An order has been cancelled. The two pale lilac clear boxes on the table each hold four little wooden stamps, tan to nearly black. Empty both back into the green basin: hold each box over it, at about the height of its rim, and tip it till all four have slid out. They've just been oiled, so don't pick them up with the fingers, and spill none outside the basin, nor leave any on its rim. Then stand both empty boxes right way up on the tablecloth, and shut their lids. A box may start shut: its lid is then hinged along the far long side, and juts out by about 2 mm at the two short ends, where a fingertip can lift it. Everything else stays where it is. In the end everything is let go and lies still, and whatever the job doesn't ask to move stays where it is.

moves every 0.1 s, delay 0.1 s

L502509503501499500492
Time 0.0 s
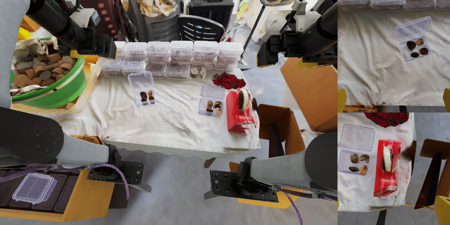C555 R575564332506591542599499489093 L439560348505587549599501487093

L504517505503497500492
L506527508505495499484
L508527512509493499488
L508524516513492499482
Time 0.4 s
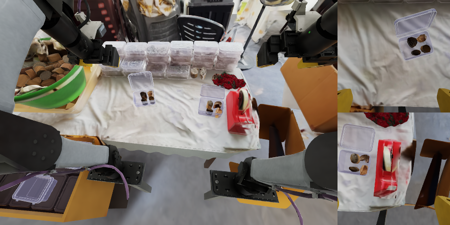C555 R575564332506591542599499489093 L440569348504588546599501489078

L508523520515491499487
L507523522515491500481
L507522523515490500488
L506522523516490499482
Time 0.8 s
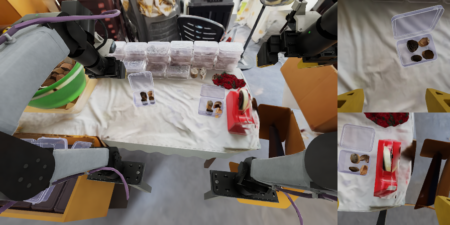C555 R575564332506591542599499489093 L444582350501586552600501495055

L506522523516490499488
L506521522516490499482
L506519524516490499488
L506519523516490499489
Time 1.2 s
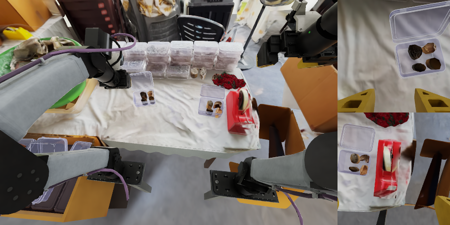C555 R575564332506591542599499489093 L446596353497582557600502502032

L505517522516491499494
L504510520514492499500
L503507519512493499500
L503505518511494499500
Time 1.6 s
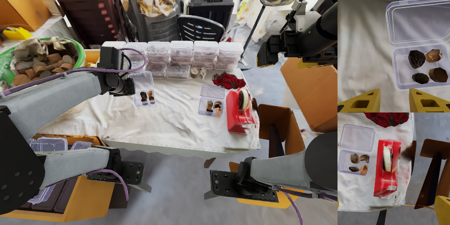C555 R575564332506591542599499489093 L448605357493577564600502508024

L503506515510494500500
L502507512508495500500
L502504511507496500500
L501499509506496499500
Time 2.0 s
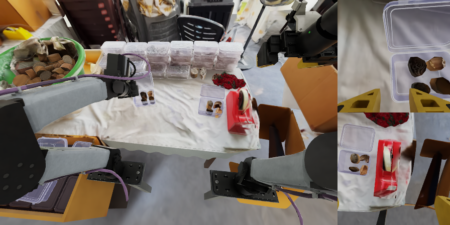C555 R575564332506591542599499489093 L449609359490573567599502512024

L501499508506497499500
L501501507505497500500
L502505506504497500500
L502506505504497500500
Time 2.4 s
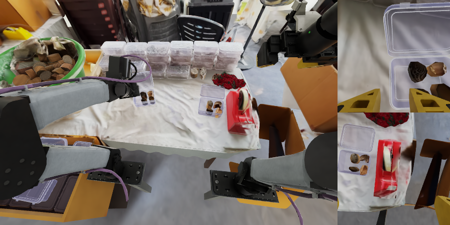C555 R575564332506591542599499489093 L449611361489571570599501514024

L502503505504497500500
L501499505504498500500
L500496505504498500500
L500496504503499500500
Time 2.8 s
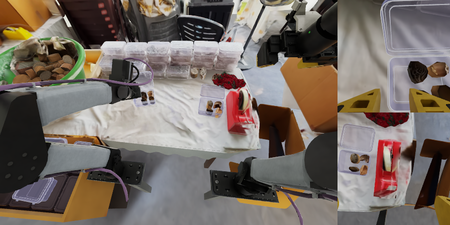C555 R575564332506591542599499489093 L450612361488570570599501515024

L500498503
L500498502
hold
hold
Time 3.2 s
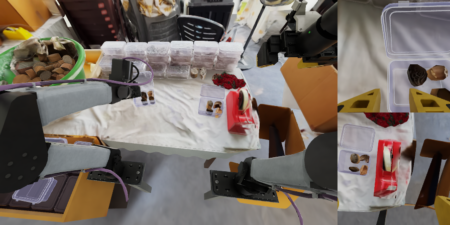C555 R575564332506591542599499489093 L449612362488569571599501516024

hold
hold
hold
L498507502
L496513504
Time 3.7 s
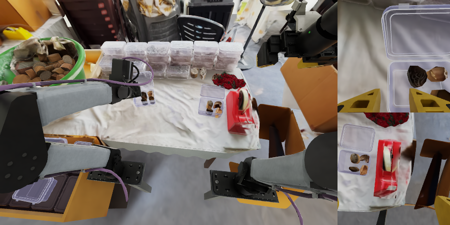C555 R575564332506591542599499489093 L450612362488568572599501516024

L494522507
L492526511
L492525514
L495521515503501499500
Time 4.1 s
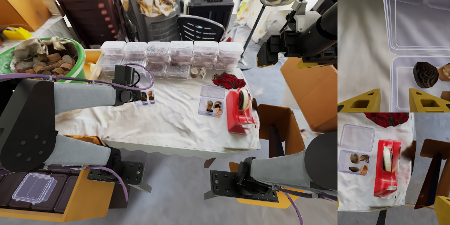C555 R575564332506591542599499489093 L447620363486571569598502518024

L499515516504502498500
L500512517505502498500
L500509515504502498500
L500508512504502499500
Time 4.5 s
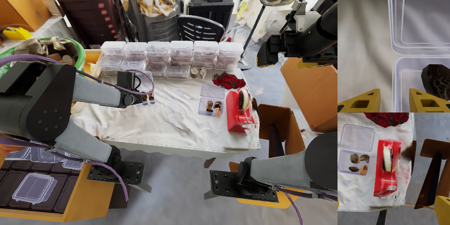C555 R575564332506591542599499489093 L446628366485570569598502518024

L501503509503502499500
L501500506503502499500
L500499504501502499494
L500500503500502499494
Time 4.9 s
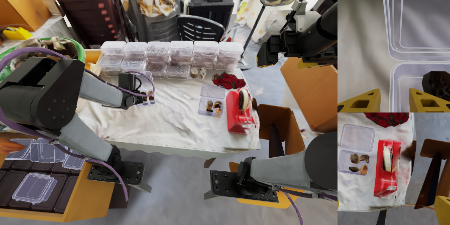C555 R575564332506591542599499489093 L446630368486569571598501518023

L500501502500502499490
L500501502500502499493
L500500502500502500484
L500500501500502500487
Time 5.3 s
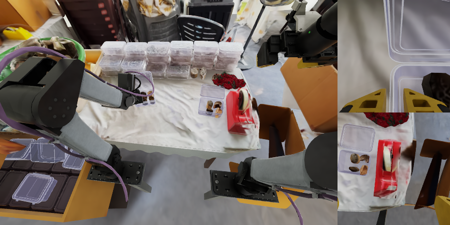C555 R575564332506591542599499489093 L446630368487568572598500518008

hold
hold
hold
L500501500
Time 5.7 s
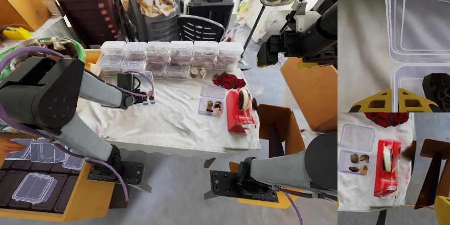C555 R575564332506591542599499489093 L446630368488568572599500516002

L500492499
L500484499
L494467500
L489451502
L484442506
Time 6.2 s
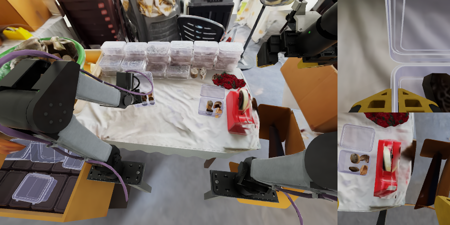C555 R575564332506591542599499489093 L445627367488570570599502516002

L483442506
L487458502
L491472498
L497483498
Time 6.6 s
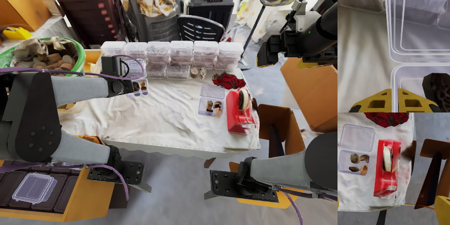C555 R575564332506591542599499489093 L439613369486568572598502518002

L501486500
L502483503
L502480506504500498499
L502479507505500498499
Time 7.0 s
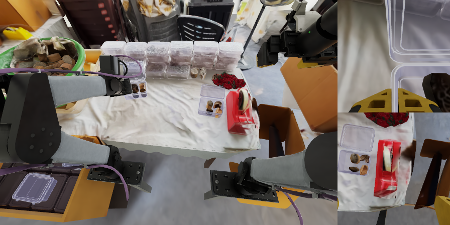C555 R575564332506591542599499489093 L438614367487572568599503516002

L502478508506499498499
L501481507506499499499
L500488504504499499499
L500496501
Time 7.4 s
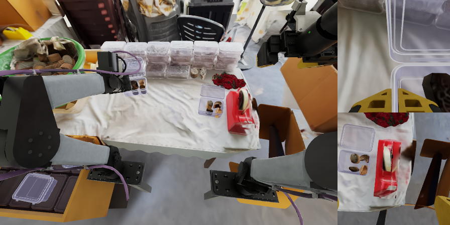C555 R575564332506591542599499489093 L439609369487569571599502516002

hold
hold
hold
L496491501500501500499
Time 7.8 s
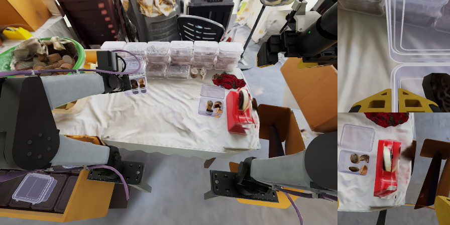C555 R575564332506591542599499489093 L439609369487569571599501517002

L492482501500502501499
L484464502500503503499
L479451501500505505499
L475446500498507506499
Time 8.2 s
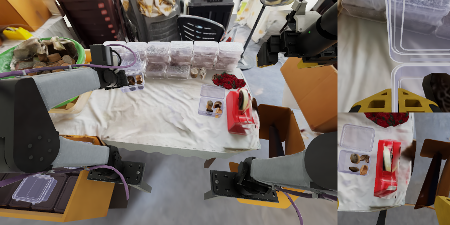C555 R575564332506591542599499489093 L435601370487568572598500517002

L474449497495508507499
L472456495493509509499
L471462494491509509499
L467468495490510510499
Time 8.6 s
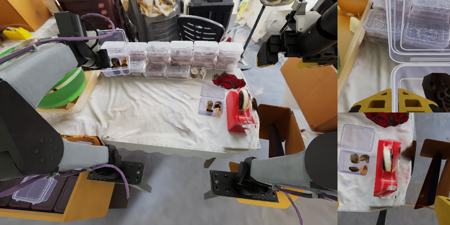C555 R575564332506591542599499489093 L424578373484563576599507515002

L465473498489510511499
L461478500489510513499
L460480502490511514499
L461484503491510514499
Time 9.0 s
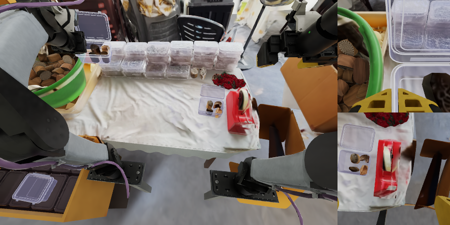C555 R575564332506591542599499489093 L409562373479563575597519512002

L464488504491510513499
L467492505492510513499
L467495506492510512499
L466497507493509513499
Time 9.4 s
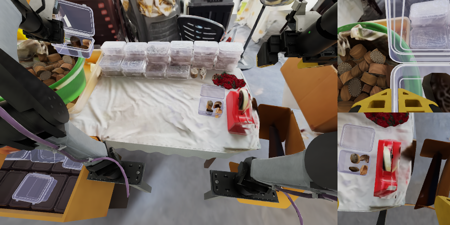C555 R575564332506591542599499489093 L395553374473562574594533507002

L465497509494509514499
L464498510495509515499
L462498511495509515499
L460498512496509516499
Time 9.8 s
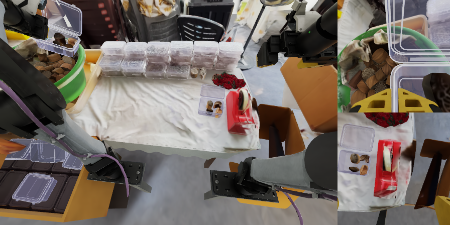C555 R575564332506591542599499489093 L383549376467560573588547501002

L459498513497510517499
L459500514497510519499
L458498517498510521499
L457497519500510523499
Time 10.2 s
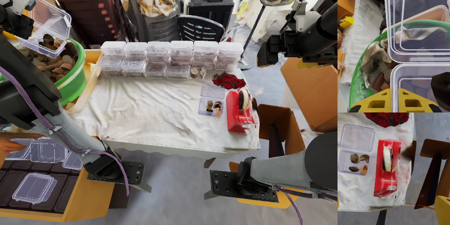C555 R575564332506591542599499489093 L368547377461556573578562495002

L456495519501511525499
L456496519501511527499
L456495519502512528499
L459495520503512530499
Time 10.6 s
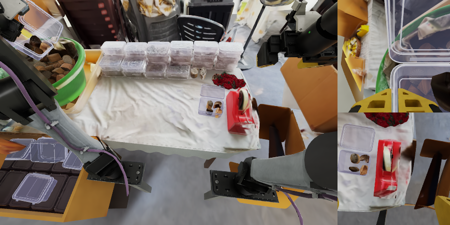C555 R575564332506591542599499489093 L357546380456548576564576490002

L462496519503512530499
L468500518503512530499
L472506518502512530499
L477511516502511529499
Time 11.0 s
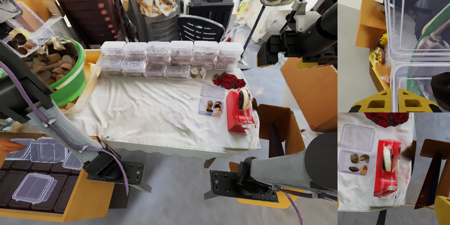C555 R575564332506591542599499489093 L346542383452532581540591489002

L480511515503511530499
L486509512503511530499
L490506511504511531499
L496504508505511531499
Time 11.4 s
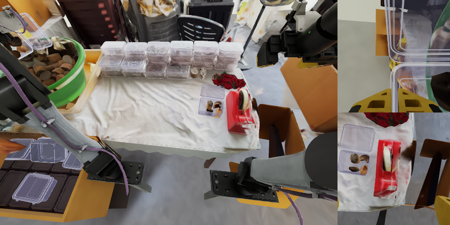C555 R575564332506591542599499489093 L340544385453516587512599488002

L501504507505511531499
L507504504505510531499
L511502502506510532499
L518500499507510532499
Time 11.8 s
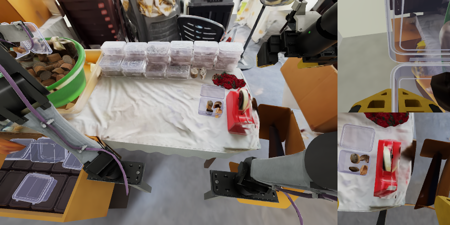C555 R575564332506591542599499489093 L341546386459503591489599492002

L523497496507510532499
L528493493508510532499
L531489491508509531499
L528486490507507527499
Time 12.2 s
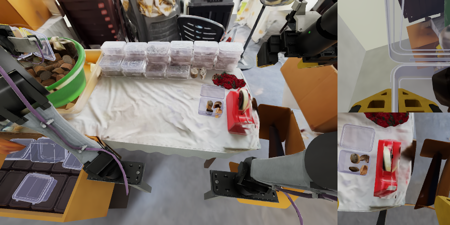C555 R575564332506591542599499489093 L346549386469490595465594499002

L526483489507505523499
L523483489506504520499
L521487490506503517499
L517492492504502513499
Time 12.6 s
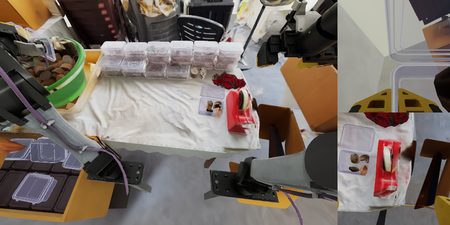C555 R575564332506591542599499489093 L353546384478479595448585507002

L515497493503502511499
L512501494501501508499
L512504495501501507499
L511505495501501507499
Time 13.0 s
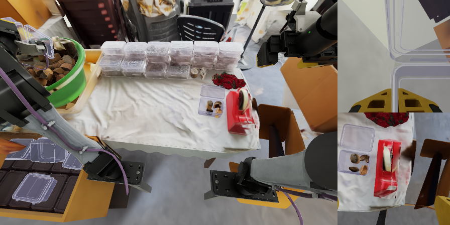C555 R575564332506591542599499489093 L356543383483474595441580511002

L510506496500501506499
L507506497500501504499
L505506498
L504506498
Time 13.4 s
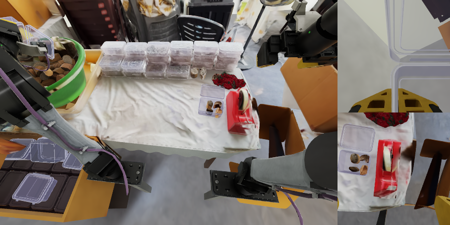C555 R575564332506591542599499489093 L358543382486472595437576514002

L503508498
L502508498
L502507499
L501503499
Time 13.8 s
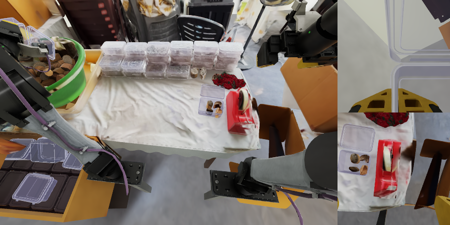C555 R575564332506591542599499489093 L359544382486472595437576513002

hold
hold
hold
hold
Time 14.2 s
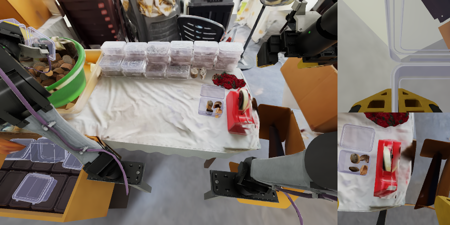C555 R575564332506591542599499489093 L359544382486472595436576513002

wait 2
L504497499499499496499
L508493498499498493499
L516486494497495486499
L522481493497493480499
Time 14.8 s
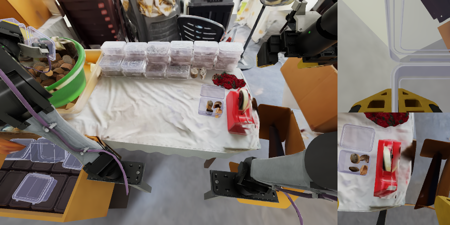C555 R575564332506591542599499489093 L361543380485473595437577512002

L528483493496492474499
L528488493495491471499
L525501493492490467499
L523512494491489465499
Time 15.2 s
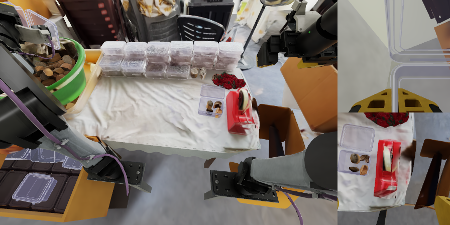C555 R575564332506591542599499489093 L374530376477475594449586511002

L523521495490489463499
L524526495489489463499
L525531495489489463499
L525533494490489464499
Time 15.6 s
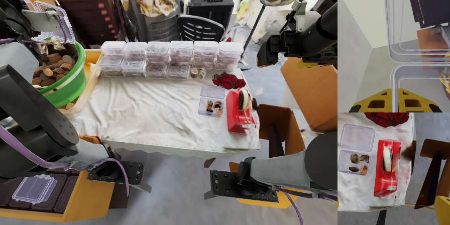C555 R575564332506591542599499489093 L389529374465490593479598503002

L526534494491489466499
L526535493492488467499
L525537494492488468499
L523539494493488469499
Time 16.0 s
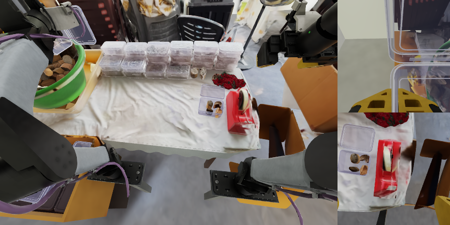C555 R575564332506591542599499489093 L400535372460505592505600496002

L521542494494488470499
L521543495494488472499
L520546495494489473499
L520547496495489473499
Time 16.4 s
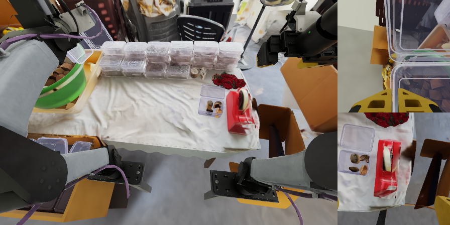C555 R575564332506591542599499489093 L411545371458521588531595492002

L519547496495490474499
L519546497496490474499
L518545498497490475499
L519546499497490475499
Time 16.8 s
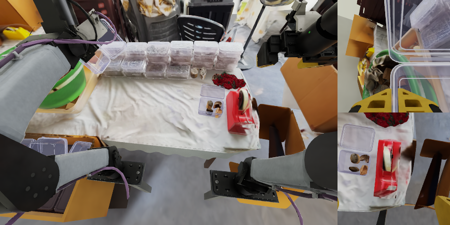C555 R575564332506591542599499489093 L419558370459535584552585490002

L519548500496491476499
L519549501496491476499
L518551502496491476499
L518552502496491477499
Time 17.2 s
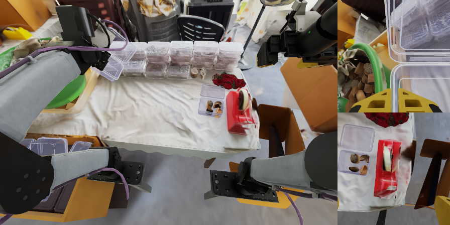C555 R575564332506591542599499489093 L425570369463546581570571492002

L519551502496491477499
L519549503497492477499
L520547504498492477499
L521546505499493476499
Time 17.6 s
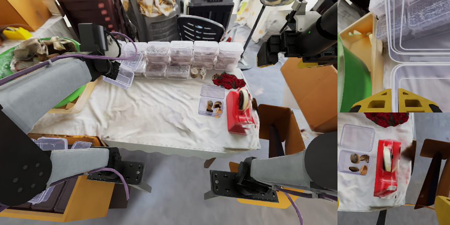C555 R575564332506591542599499489093 L431584368467556576584555495002

L522545507500493476499
L522545507501493476499
L522544508501493477499
L522543508502493477499
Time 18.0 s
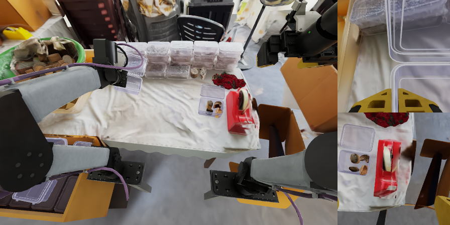C555 R575564332506591542599499489093 L437600368476565572594534501002

L522543508502494477499
L522542508503494477499
L520540508503494479499
L518535508503495482499
